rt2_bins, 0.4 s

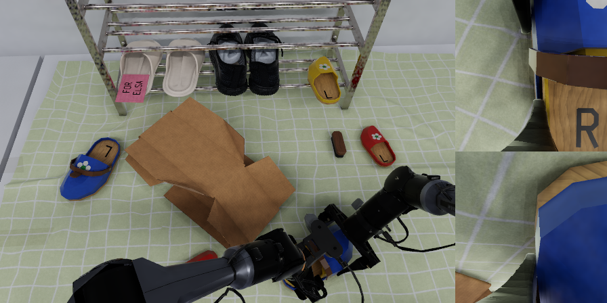R 221 -176 25, -30 54 -78, -88 -47 2, 87. L 187 -107 35, 13 -32 -94, -89 -45 3, 66. Camera 6 50 777, 54 -2 -84, -3 -100 0

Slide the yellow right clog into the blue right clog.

0 128 128 128 128 128 128 138 131 121 128 129 129 128 190
